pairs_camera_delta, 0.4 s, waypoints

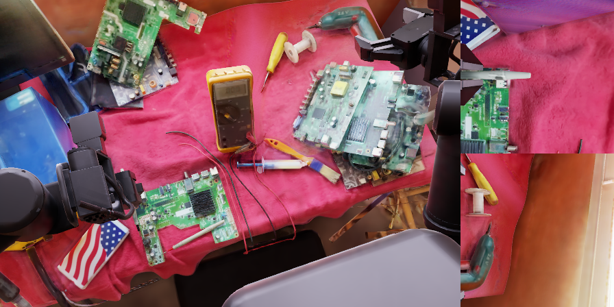R 277 -244 683, -44 -55 71, 85 -50 13, 107. L -196 92 691, 0 24 97, 95 -31 8, 10. Camera 776, 0 -26 -97

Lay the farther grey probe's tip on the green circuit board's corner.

L: position x=-4 y=+53 z=-7 rotation rx=-0.3 ry=-6.3 rz=-25.0 grip=-10
